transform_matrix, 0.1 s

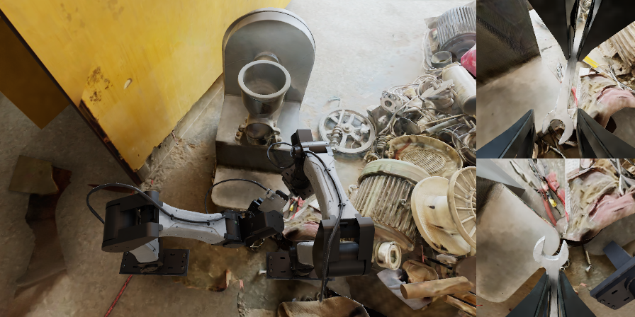R 204 -209 235, 0 2 -100, -81 -59 -1, 10. L 159 -144 223, 66 -49 -58, -61 -79 -2, 41. Camera -154 -42 1070, 49 2 -87, 3 -100 0
right matrix: 0.591 -0.806 0.001 0.204 -0.806 -0.591 0.017 -0.209 -0.013 -0.011 -1.000 0.235; gripper: 0.010
left matrix: 0.445 -0.610 0.656 0.159 -0.367 -0.792 -0.489 -0.144 0.817 -0.023 -0.576 0.223; gripper: 0.041

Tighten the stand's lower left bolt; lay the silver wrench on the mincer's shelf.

right matrix: 0.591 -0.807 0.003 0.205 -0.806 -0.591 0.025 -0.208 -0.018 -0.017 -1.000 0.236; gripper: 0.000
left matrix: 0.445 -0.610 0.656 0.158 -0.367 -0.792 -0.489 -0.144 0.817 -0.023 -0.576 0.222; gripper: 0.000
